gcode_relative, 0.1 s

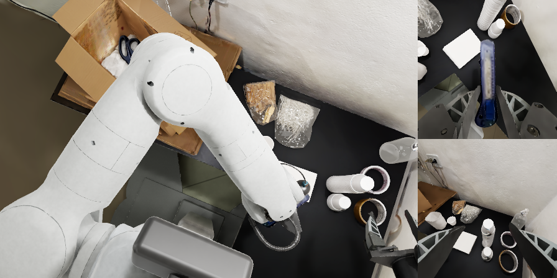R 254 -386 343, 75 29 -59, 37 -93 1, 81. L 177 -188 222, -5 -32 -95, -56 -77 29, 32. Camera 146 9 1102, 15 6 -99, 39 -92 0

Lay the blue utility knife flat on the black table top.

T1 G91 G1 X0.0 Y0.0 Z0.0 A0.0 B0.0 C0.0 S82.2
T2 G91 G1 X-11.4 Y-17.2 Z-17.6 A-0.4 B0.5 C0.7 S0.0
